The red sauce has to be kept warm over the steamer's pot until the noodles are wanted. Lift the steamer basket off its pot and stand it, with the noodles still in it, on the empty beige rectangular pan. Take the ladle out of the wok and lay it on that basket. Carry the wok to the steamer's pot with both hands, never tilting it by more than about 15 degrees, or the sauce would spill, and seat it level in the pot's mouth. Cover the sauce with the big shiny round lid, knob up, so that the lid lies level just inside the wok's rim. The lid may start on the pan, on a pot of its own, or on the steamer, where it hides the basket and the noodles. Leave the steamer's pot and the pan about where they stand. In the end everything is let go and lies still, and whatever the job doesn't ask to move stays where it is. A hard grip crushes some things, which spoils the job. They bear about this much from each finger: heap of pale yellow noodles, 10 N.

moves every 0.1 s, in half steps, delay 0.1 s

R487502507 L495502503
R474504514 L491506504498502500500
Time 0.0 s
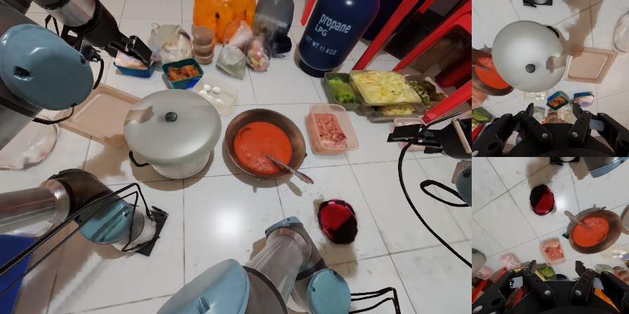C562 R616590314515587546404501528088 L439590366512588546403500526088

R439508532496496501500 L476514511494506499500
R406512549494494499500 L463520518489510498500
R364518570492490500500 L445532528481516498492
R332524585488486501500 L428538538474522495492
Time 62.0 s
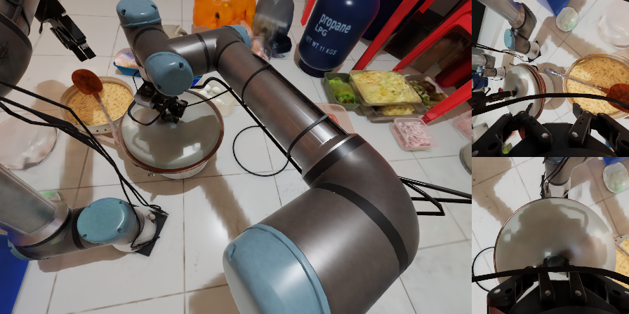C562 R458633352500600500404500528039 L393613387544585470430553548088

R500520500
R500514500
R500508500
hold
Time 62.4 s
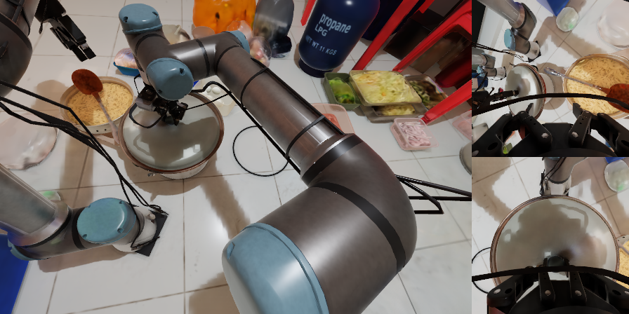C562 R457636352500600500404500528039 L393613387544585470430553548088

hold
hold
R500500500500500500521
R500498500500500500521
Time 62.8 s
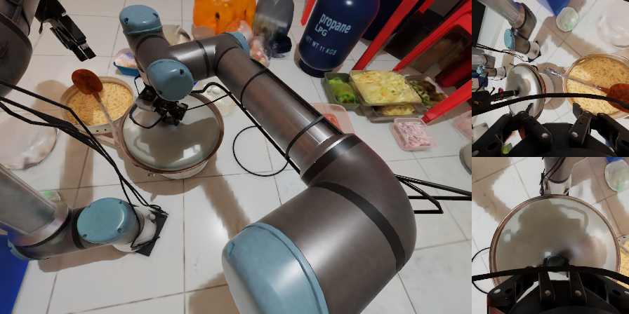C562 R457636352500600500404500528039 L393613387544585470430553548088

R500498500500500500521
R500498500500500500521
R500484500500500500515
R500472500
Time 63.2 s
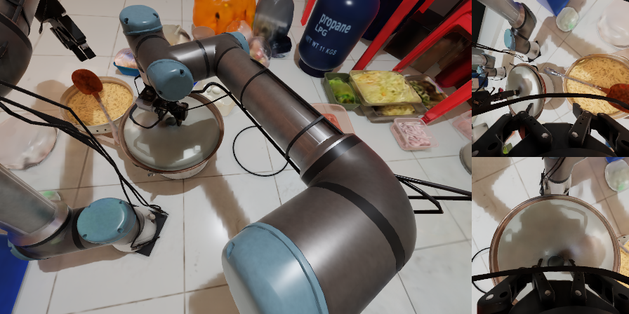C562 R457636352500600500404500528060 L393613387544585470430553548088

R502434498
R503400497
R519362482500500500523
R532336467500500500523
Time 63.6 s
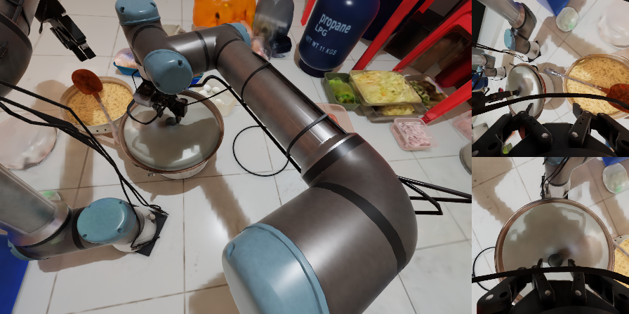C562 R457632352500600499404500528060 L393613387544585470430553548088

R544342456500500500528
R552356448500500500527
R549390453500500500513
R543418460500500500505
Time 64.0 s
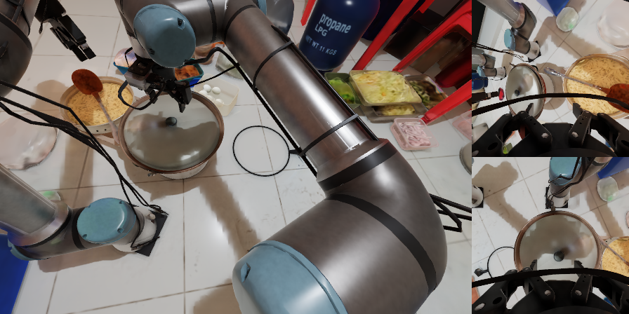C562 R462612347500600499404500528085 L393613387544585470430553548088

R529448473
R519468484
R510482492
R505488497
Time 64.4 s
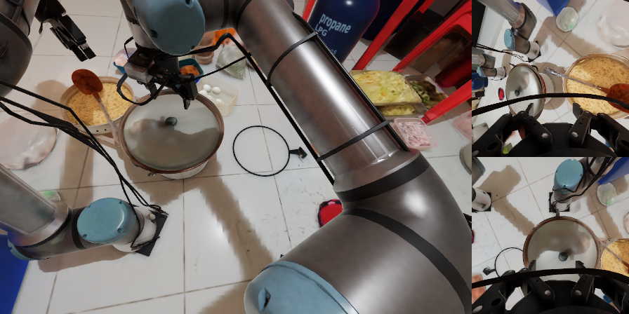C562 R465605343500600499404501528088 L393613387544585470430553548088

R504492499
hold
hold
hold
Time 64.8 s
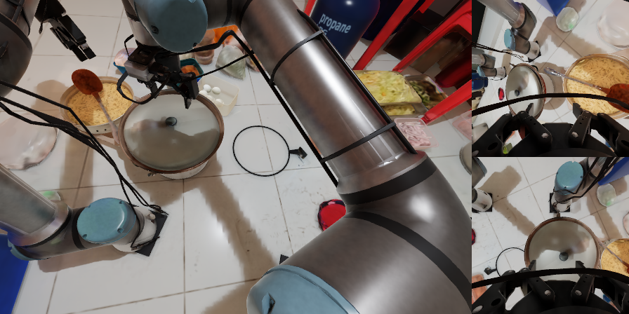C562 R466603342500600499404500528088 L393613387544585470430553548088

R498504500
R498504500
R498504500
R498504500
R498504500
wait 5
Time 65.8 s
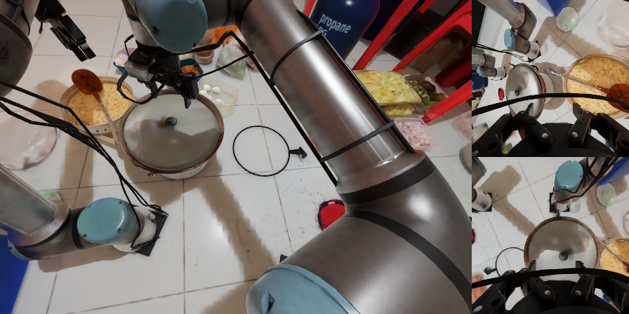C562 R466604343500600499404500528088 L393613387544585470430553548088

hold
hold
hold
hold
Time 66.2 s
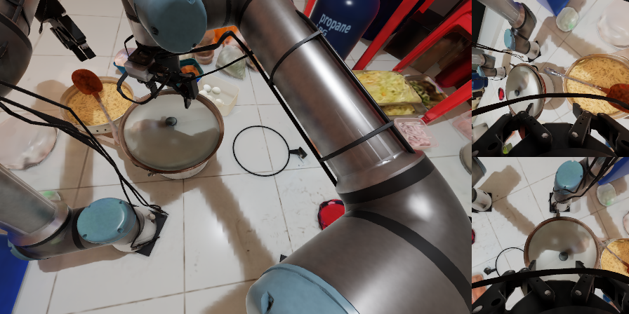C562 R466604343500600499404500528088 L393613387544585470430553548088

hold
hold
hold
hold
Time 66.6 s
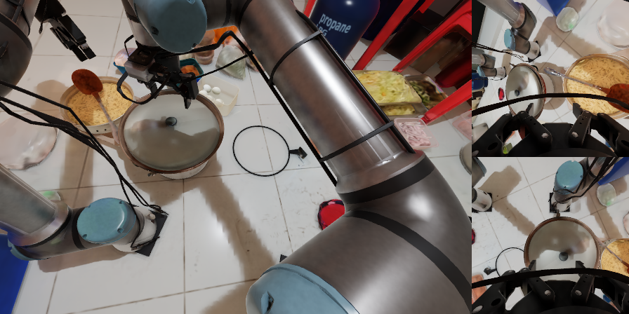C562 R466604343500600499404500528088 L393613387544585470430553548088

hold
hold
hold
hold
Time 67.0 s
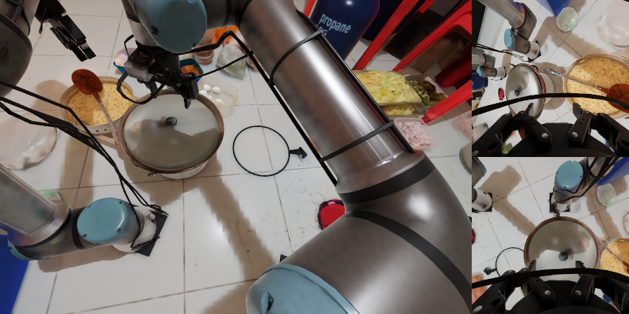C562 R466604343500600499404500528088 L393613387544585470430553548088

done
